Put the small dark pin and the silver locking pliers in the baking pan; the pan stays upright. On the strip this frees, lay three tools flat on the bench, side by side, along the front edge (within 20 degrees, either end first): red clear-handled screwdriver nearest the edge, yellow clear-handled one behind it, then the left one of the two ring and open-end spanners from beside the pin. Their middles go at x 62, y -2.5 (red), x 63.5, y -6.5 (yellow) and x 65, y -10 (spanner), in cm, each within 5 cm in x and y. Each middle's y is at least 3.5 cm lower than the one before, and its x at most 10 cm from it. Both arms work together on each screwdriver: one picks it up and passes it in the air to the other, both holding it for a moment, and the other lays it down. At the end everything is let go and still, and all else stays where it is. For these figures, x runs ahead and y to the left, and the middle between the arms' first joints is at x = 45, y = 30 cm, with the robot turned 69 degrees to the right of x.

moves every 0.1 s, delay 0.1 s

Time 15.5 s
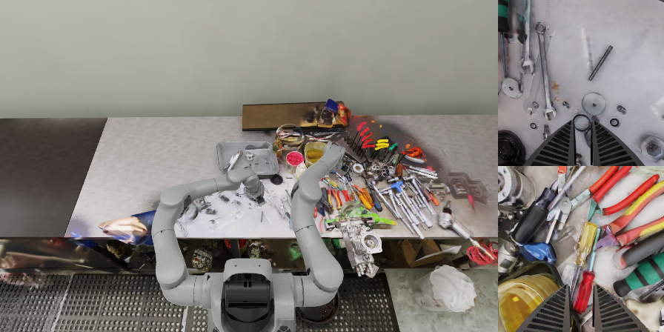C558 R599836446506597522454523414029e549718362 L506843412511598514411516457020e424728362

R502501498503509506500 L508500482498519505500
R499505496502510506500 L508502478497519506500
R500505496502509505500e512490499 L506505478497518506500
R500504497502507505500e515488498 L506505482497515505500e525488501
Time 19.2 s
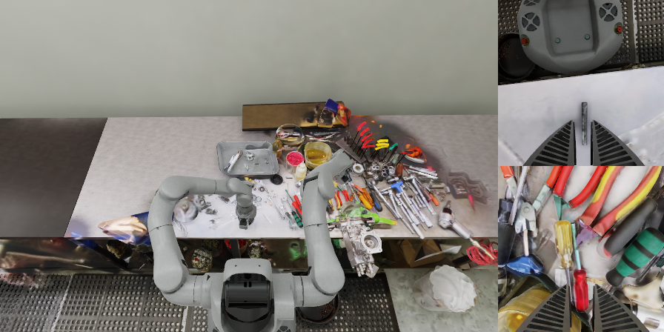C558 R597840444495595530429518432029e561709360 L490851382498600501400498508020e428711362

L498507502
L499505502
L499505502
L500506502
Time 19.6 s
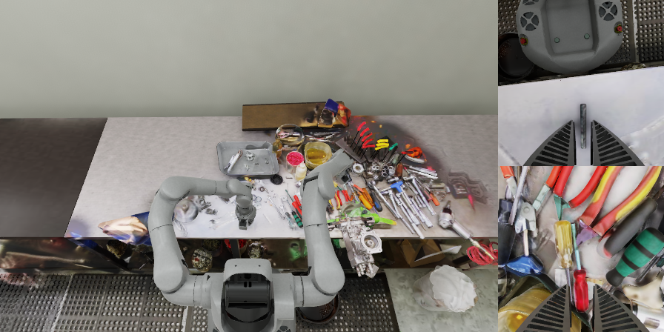C558 R597840444495595530429518432029e561709360 L490853382498600501400498508020e428712362

L500507502
L500506502
L499504502
L499503502
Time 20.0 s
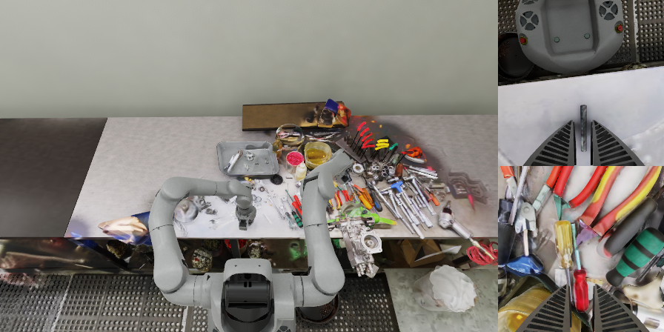C558 R597840444495595530429518432029e561709360 L490855382498600501400498508020e429713362

L500502502
L500502502
L500502502
hold
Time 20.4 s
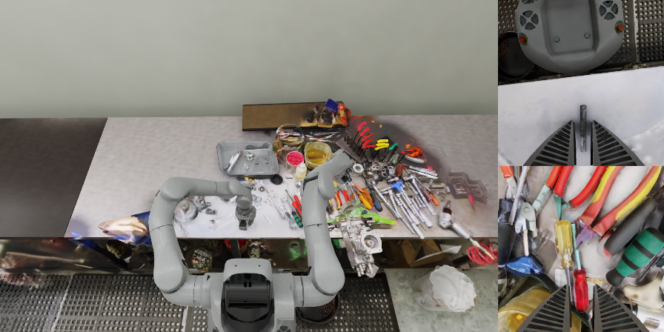C558 R597840444495595530429518432029e561709360 L490855382498600502400498508020e429713363

hold
hold
hold
L500500500500500500480
L500500500500500500480
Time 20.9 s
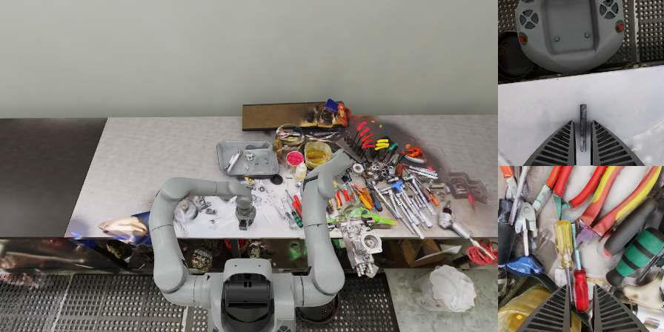C558 R597840444495595530429518432029e561709360 L490856382498600502400498508007e429713363

L500500500500500500493
L500500500500500500493
L500500500500500500494
hold
L500486505500499500493
L500471510500498499493
L501465512501498499494
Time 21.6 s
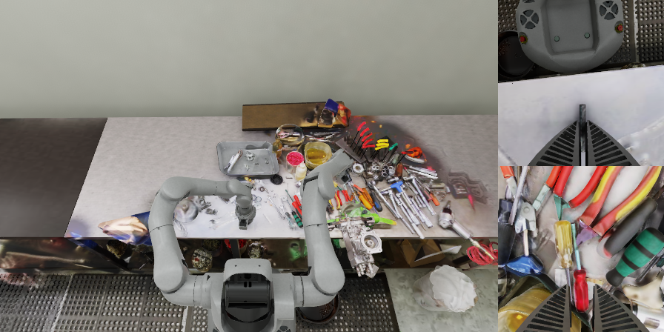C558 R597840444495595530429518432029e561709360 L490851384499600502400499506007e427711362

L502477517502492496493
L505486522502486493494
Re507498499 L505491525502482491494
Re508498498 L506493526502482491494
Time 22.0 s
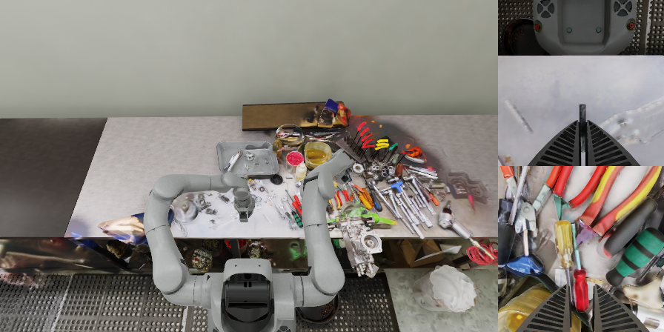C558 R597840444495595530430518431029e561709360 L491845391505600505400505492007e423708361

R503497502 L505495525502482491494
L506495525502482491494e479511496
L505495524502481491493e479512496
L503498522501481491493
